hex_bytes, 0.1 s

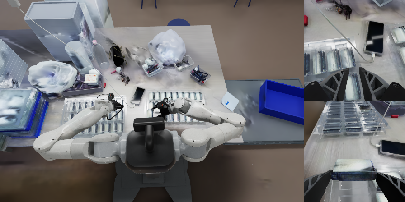R -4 1133 480, -78 63 5, 7 0 100, 72. L -263 1081 528, 17 84 52, 98 -10 -16, 18. Camera 1232, -1 89 46, 100 2 0

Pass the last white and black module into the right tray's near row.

7477F27BB85380D7BC98781E6C283A83B80B79CC35
